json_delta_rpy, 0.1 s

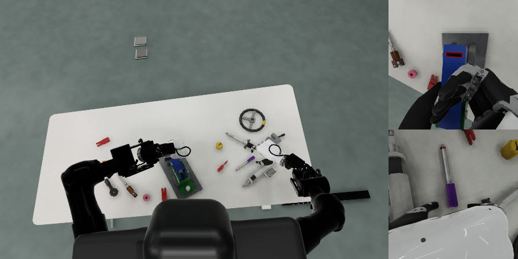R 405 -321 26, -1 56 -83, 90 37 24, 42, tips -36 112 224, -29 171 204, -40 120 159, -60 125 150, -80 130 142. L 388 52 126, -16 20 -97, 40 -88 -25, 36, tips 36 117 224, 31 171 207, 41 123 159, 61 128 151, 82 135 145. Camera 22 -29 1224, 41 -1 -91, -6 -100 -2

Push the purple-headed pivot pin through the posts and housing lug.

{"right": {"position": {"x": 0.3, "y": 2.3, "z": -3.5}, "grip": 0.41}, "left": {"grip": 0.00}}
